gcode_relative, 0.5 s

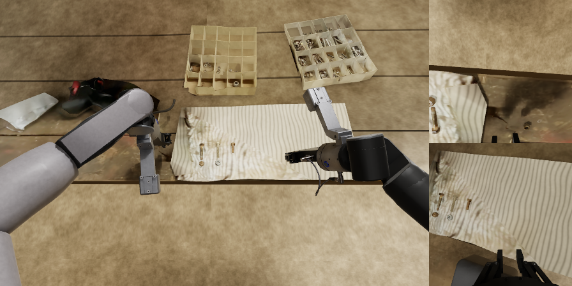R 505 -185 111, 40 28 -87, 24 -95 -20, 20. L 569 170 38, 22 2 -98, -10 99 0, 23. Camera 156 -7 858, 46 2 -89, 1 -100 -2

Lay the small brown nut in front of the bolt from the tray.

T2 G91 G1 X3.3 Y16.3 Z-2.5 A-0.2 B-0.8 C0.7 S22.4
